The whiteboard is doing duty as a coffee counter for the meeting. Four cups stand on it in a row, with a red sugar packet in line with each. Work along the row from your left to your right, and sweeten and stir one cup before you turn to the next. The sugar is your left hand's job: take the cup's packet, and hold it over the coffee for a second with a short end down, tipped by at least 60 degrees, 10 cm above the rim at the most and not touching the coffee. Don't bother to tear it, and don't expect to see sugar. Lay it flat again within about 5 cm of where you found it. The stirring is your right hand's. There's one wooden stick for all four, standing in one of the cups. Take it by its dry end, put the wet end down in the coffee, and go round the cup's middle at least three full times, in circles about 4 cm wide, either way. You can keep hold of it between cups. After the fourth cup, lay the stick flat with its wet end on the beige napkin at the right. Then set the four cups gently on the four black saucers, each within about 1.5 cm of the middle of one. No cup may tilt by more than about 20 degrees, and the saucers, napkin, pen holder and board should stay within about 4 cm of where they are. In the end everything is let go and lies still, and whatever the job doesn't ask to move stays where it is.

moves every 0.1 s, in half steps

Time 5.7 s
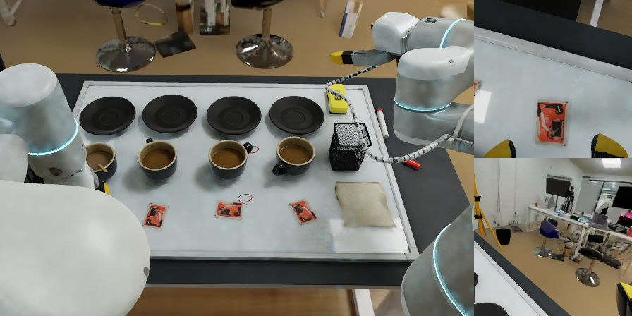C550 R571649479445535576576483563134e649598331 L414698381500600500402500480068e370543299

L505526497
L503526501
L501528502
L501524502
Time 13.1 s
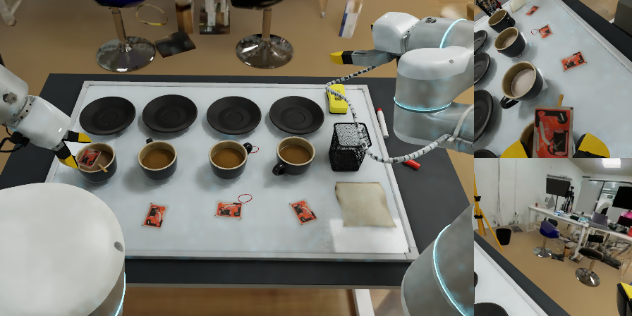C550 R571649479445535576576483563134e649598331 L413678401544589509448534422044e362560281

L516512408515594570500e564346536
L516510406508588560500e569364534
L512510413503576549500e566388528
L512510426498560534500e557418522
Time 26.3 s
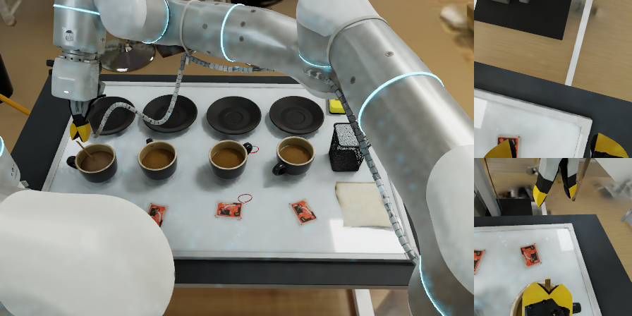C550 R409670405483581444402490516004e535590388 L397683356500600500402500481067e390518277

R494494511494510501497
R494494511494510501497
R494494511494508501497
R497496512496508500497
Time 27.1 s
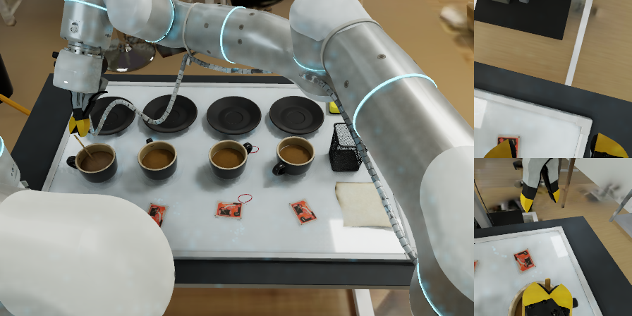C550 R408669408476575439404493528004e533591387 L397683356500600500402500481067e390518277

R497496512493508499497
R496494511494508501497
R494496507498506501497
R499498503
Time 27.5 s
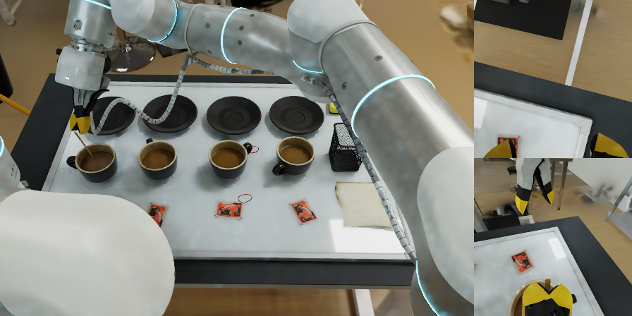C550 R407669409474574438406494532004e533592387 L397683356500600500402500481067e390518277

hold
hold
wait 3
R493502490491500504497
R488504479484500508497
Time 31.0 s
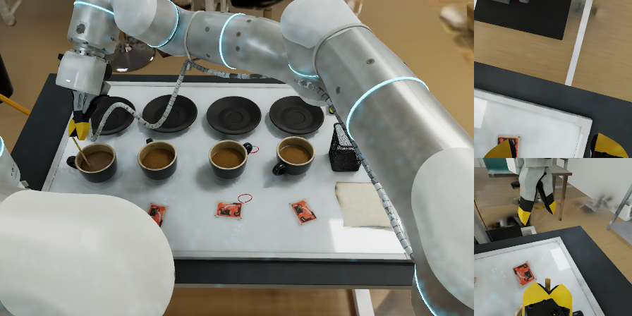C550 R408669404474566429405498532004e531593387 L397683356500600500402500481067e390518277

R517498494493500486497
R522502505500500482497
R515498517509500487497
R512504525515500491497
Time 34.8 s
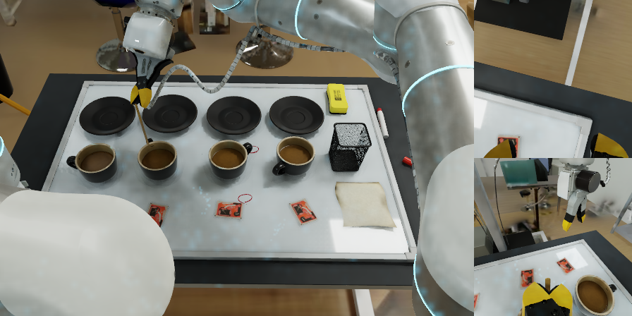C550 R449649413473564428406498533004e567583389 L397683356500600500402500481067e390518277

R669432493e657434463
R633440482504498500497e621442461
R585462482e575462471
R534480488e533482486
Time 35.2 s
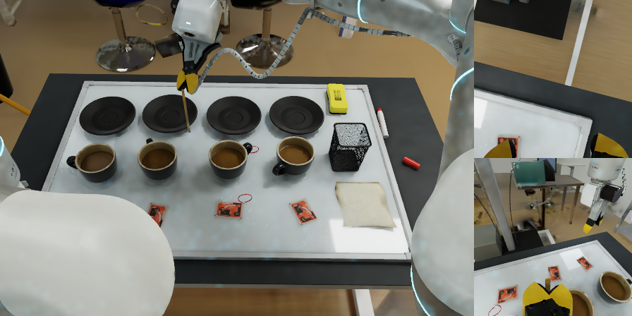C550 R471640411473565429406497533004e588574384 L397683356500600500402500481067e390518277

R510496493
R501500493
R500500496
hold
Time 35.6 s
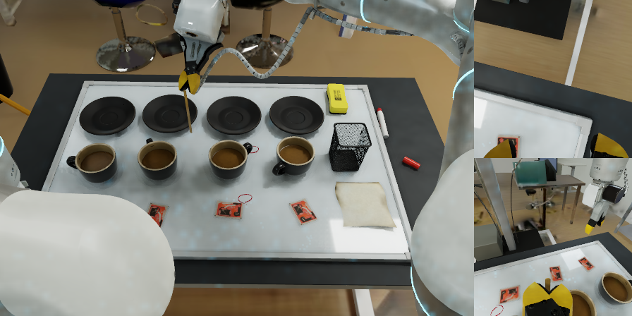C550 R472640410473565429405497532004e589573383 L397683356500600500402500481067e390518278

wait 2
L505500511501502502500e500498513
L522498538502510504500e501494555
L553502575501520506500e506488612
L591510599500528509500e517490662
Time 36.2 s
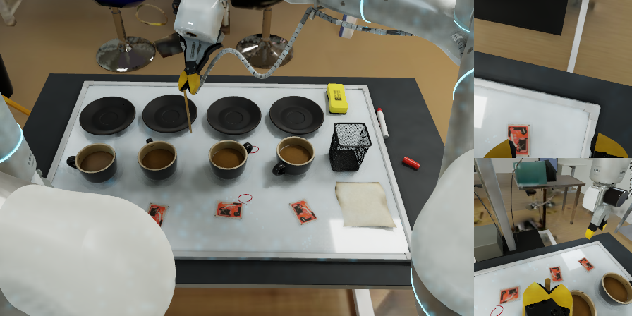C550 R472639410473565429405497532004e589573383 L403682365497600501401497486067e391517291

L634526605499538507500e530500696
L670542593498542501500e546514710
L690556565496542495500e559530704
L686562534493536494500e566540681
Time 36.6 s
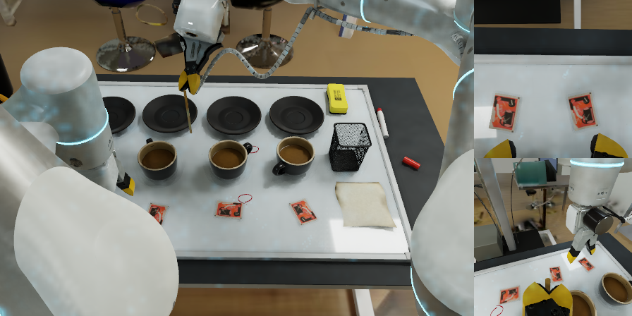C550 R472639410473565429405497532004e589573383 L434689382497600503400497509067e399519325

L660556511492528493500e558542643
L609538497495520494500e541532591
L548520495496510497500e520516542
L513508499
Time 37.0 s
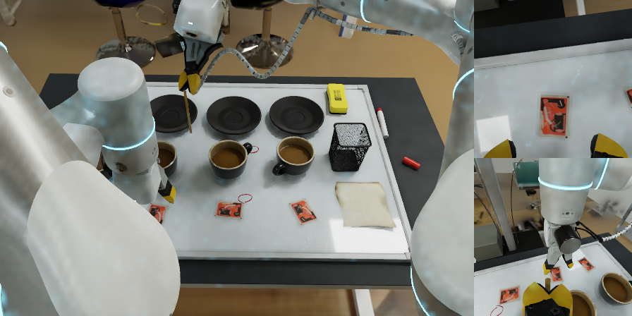C550 R472639410473565429405497532004e589573383 L451695382500600500402501520067e406525342

hold
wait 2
L499512498
L499524494
L497532488
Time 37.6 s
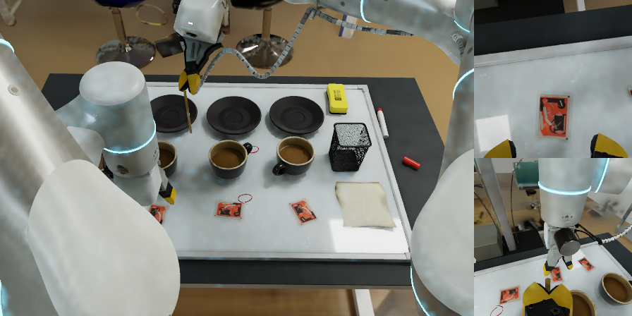C550 R472639410473565429405497532004e589573383 L451697382500600500402500519067e407526345

L496534486
L496532486
L497528488
L498522492e496518515
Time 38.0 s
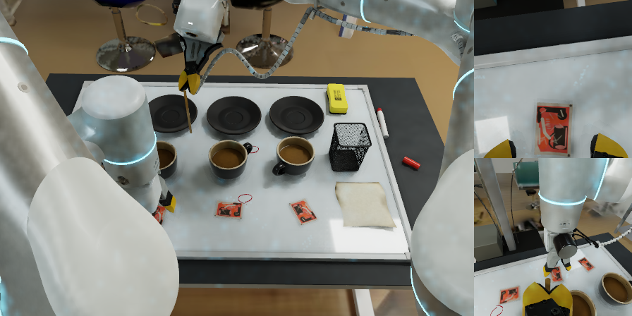C550 R472639410473565429405497532004e589573383 L451703380500600500402500520067e408530350

L498518496e494516510
L497510499
L497506499
L500504500500500500470
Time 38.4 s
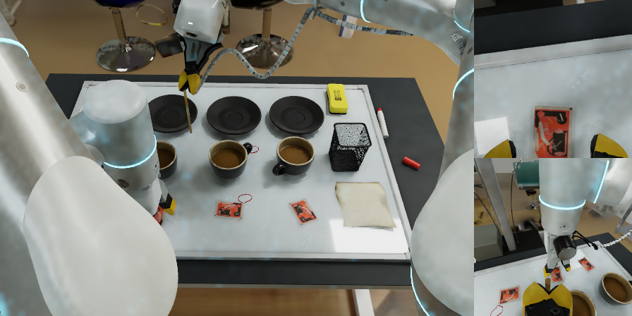C550 R472639410473565429405497532004e589573383 L450704380500600500402500520061e408532351

L502502499500500500470
L502500499500500500483
L499500498500500500493
L501500497500500500493
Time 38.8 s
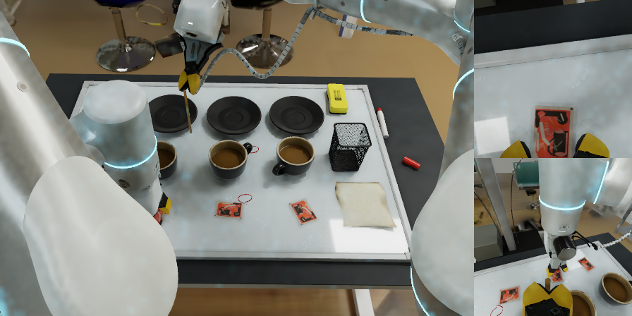C550 R472639410473565429405497532004e589573383 L451705380500600500402500520044e408532351

L502500499500500500494
L500488500500500500504
L500476500
L501468502
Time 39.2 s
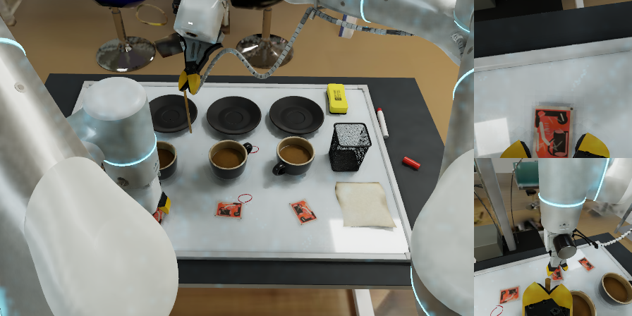C550 R472639410473565429405497532004e589573383 L450702380500600499402500520044e407530349

L501466502
L501466502
L502466504
L502466504e480478454
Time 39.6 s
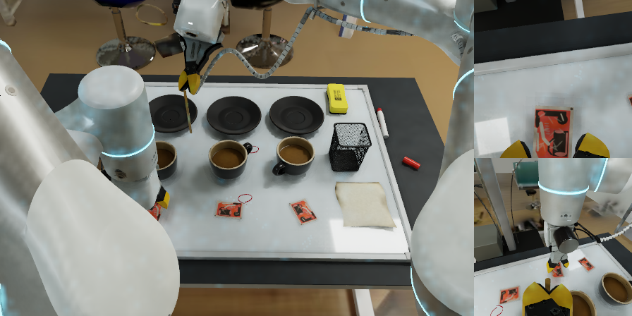C550 R472639410473565429405497532004e589573383 L450697380499600499402500520044e406525342

L502464504e477480451
L503462507
L503464505
L502478504
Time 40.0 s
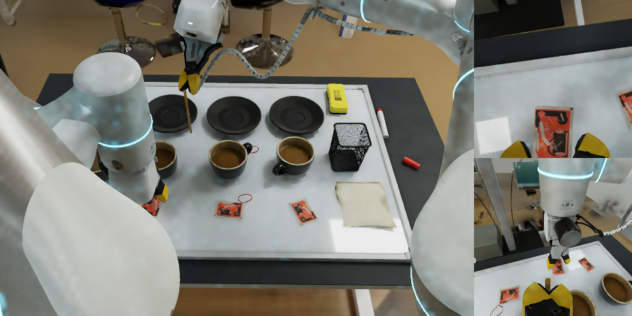C550 R472639410473565429405497532004e589573383 L451691380500600499402500520044e403522335

L501490502
hold
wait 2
L502496508501494497500e492502493
L507488525502480490500e473512484
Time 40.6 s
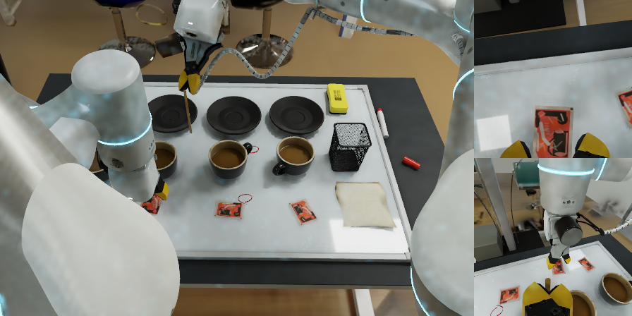C550 R472639410473565429405497532004e589573383 L451690381502600500401502516044e401522333

L515480546501460479500e446526470
L514470567499440470500e422540457
L511464579495426461500e407558442
L504458584489416454500e395576432
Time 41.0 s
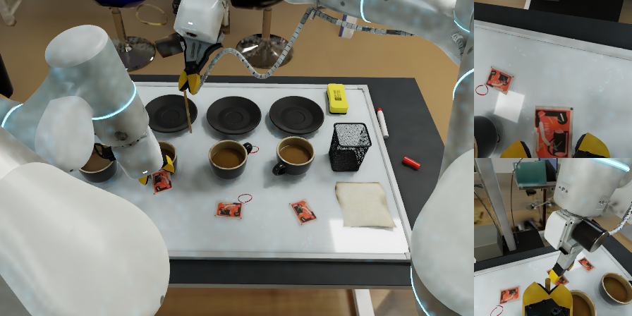C550 R472639410473565429405497532004e589573383 L456684393526597502408525470044e386532325

L497456583482410447500e391596423
L490458582475406437500e395612417
L482462575468408431500e404628415
L476474558460414430500e419636412
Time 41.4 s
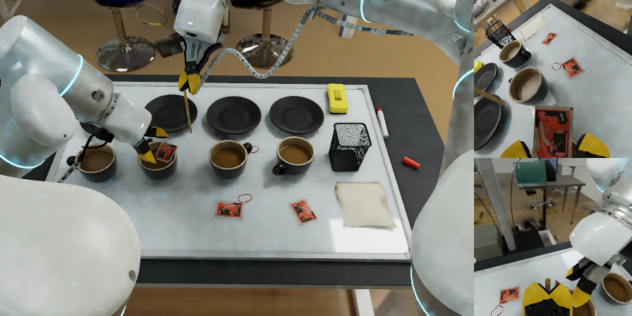C550 R472639410473565429405497532004e589573383 L457676408563577511465541416044e367555310

L472480549460420428500e436640415
L470490539458430429500e452634421
L472500524460442435500e469622429
L473504522467454445500e481604441
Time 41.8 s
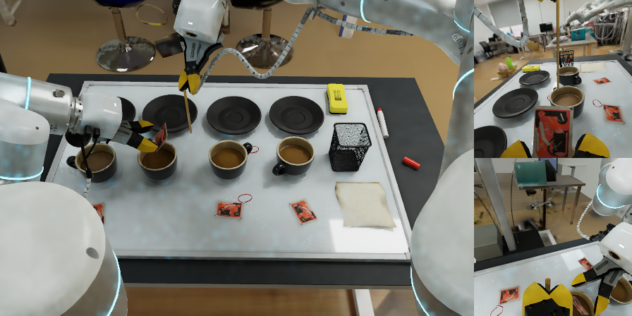C550 R472640410473565429405497532004e589573383 L454673415585545527524514404044e357580297

L479506512473468457500e490580456
L484506508484480475500e496548473
L488504503494492492500e499520487
L496502500
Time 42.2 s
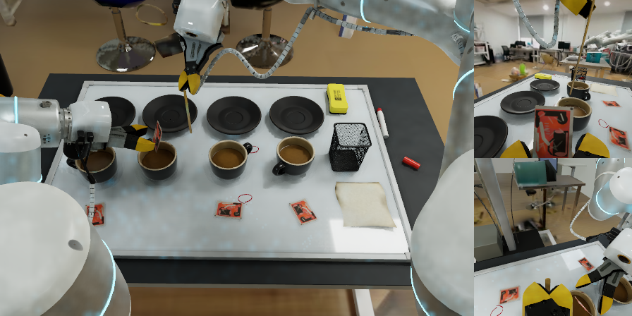C550 R472640410473565429405497532004e589573383 L452674416588534534536500407044e356589291

hold
hold
hold
hold
hold
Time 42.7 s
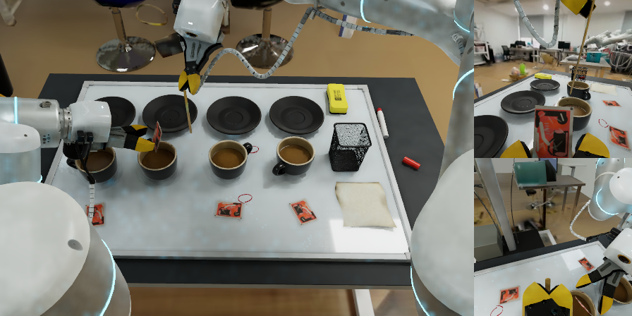C550 R472640410473565429405497532004e589573383 L452674416588534534536500407044e356590291

hold
hold
hold
hold
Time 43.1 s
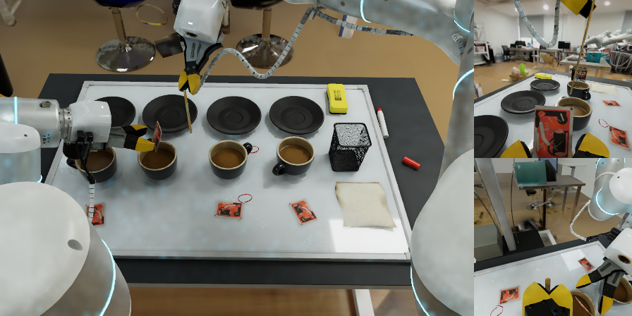C550 R472640410473565429405497532004e589573383 L452674416588534534536500407044e356590291

hold
hold
hold
L502500499504502505500e501496502
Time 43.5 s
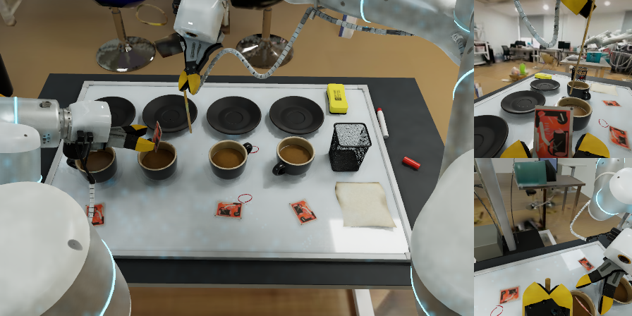C550 R472640410473565429405497532004e589573383 L452674416587535534536501407044e356588292

L503500496513512518500e502472514
L508500489522526536500e506438532
L516500486531538552500e513406551
L521502479538552562500e524384566
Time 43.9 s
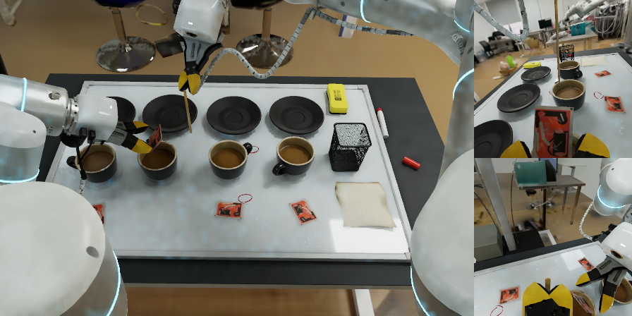C550 R472640410473565429405497532004e589573383 L451675414580555525512527404044e359575298

L527508468540564570500e540368576
L527516459541576573500e558360585
L528524447539586574500e576360590
L525532435533590571500e592366592
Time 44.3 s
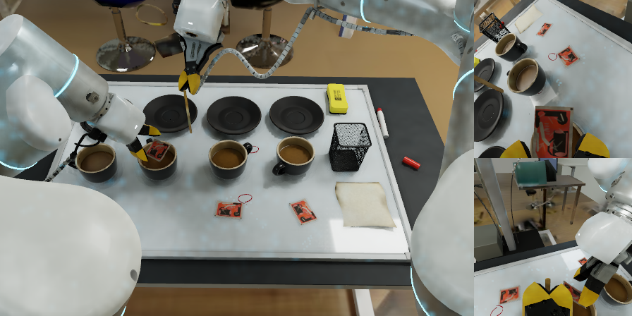C550 R472640410473565429405497532004e589573383 L452678407550586511442542430044e371548312

L520540424526594565500e604380590
L511546415519594559500e612396587
L503550408511588552500e611416580
L497548409504578542500e605436572
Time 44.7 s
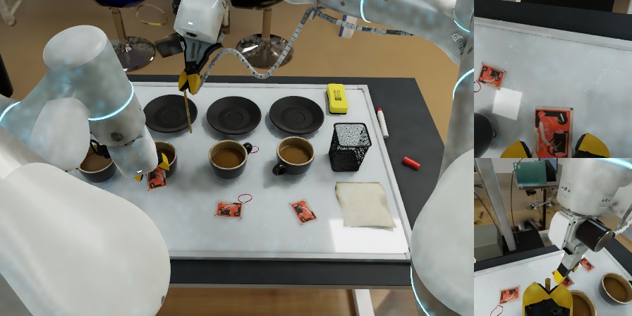C550 R472640410473565429405497532004e589573383 L452685392515599504402515489044e391528327

L494540417498566534500e592454558
L491532429496548524500e571470544
L497520457495528513490e544484528
L498512477496510506490e519494513
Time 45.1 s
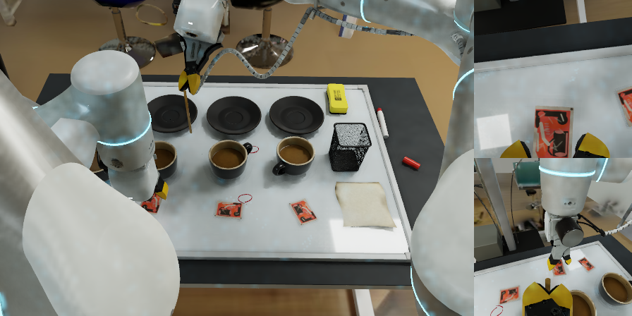C550 R472640410473565429405497532004e589573383 L450691381500600500402500519044e403522335

L500504491498504501504
L502502495
hold
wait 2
L499512498
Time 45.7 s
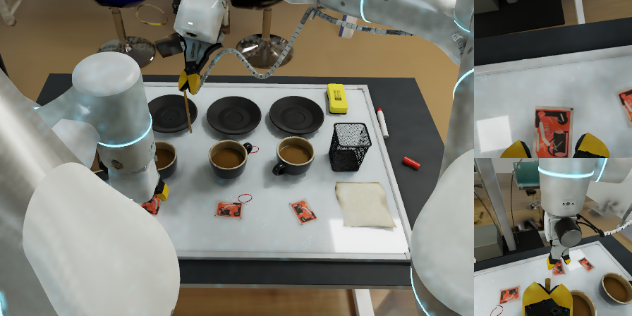C550 R472640410473565429405497532004e589573383 L451691380500600500402500520044e403522336

L499524498
L499528498
L499530498
L500530500
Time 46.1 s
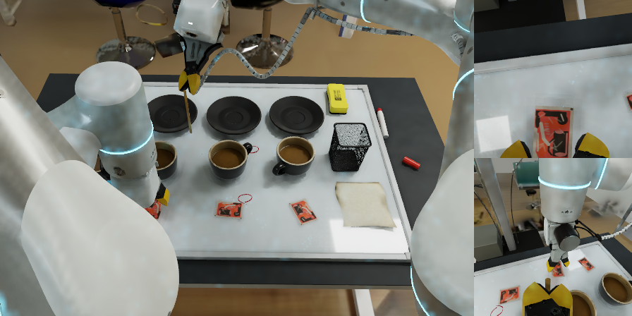C550 R472640410473565429405497532004e589573383 L451696380501600500402501519044e404526341

L500530500
L499528498
L497526499
L497522499
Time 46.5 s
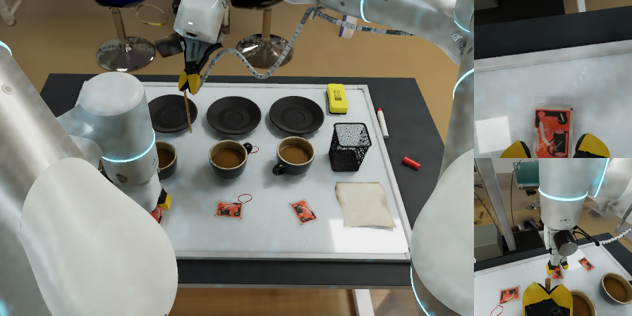C550 R472640410473565429405497532004e589573383 L451701380500600500402501519044e405529346

L498520501500500500490
L500514500
L500512500501502502504
L500510500
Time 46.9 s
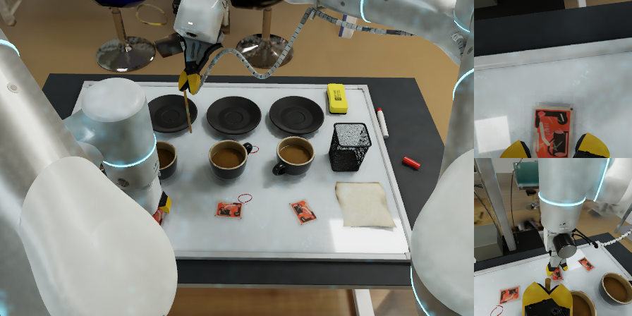C550 R472640410473565429405497532004e589573383 L451703380500600500402500519044e406531349

L498510501500502500490e493510503
L498506501e491508500
L497502504500500500524
L497500504501500502524
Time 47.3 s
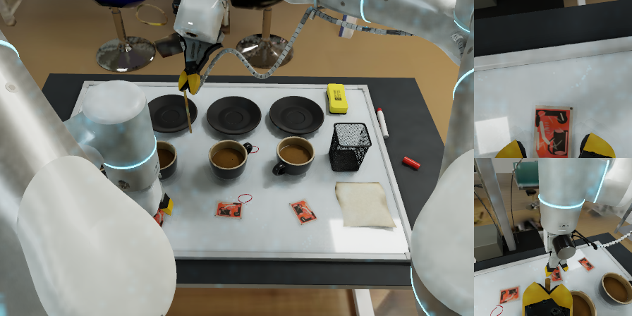C550 R472640410473565429405497532004e589573383 L451704380500600500402500519058e405533350

L497500504500500500516
hold
hold
hold
